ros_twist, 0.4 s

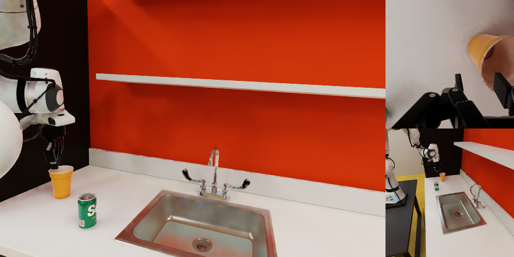R 487 329 267, 12 10 -99, 82 54 16, 40. Camera -95 -358 559, 95 27 -17, 28 -96 6

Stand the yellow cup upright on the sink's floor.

twist: {linear: {x: 0.002, y: 0.006, z: 0.001}, angular: {x: 0.00, y: 0.00, z: 0.00}}
gripper: {position: 0.040}
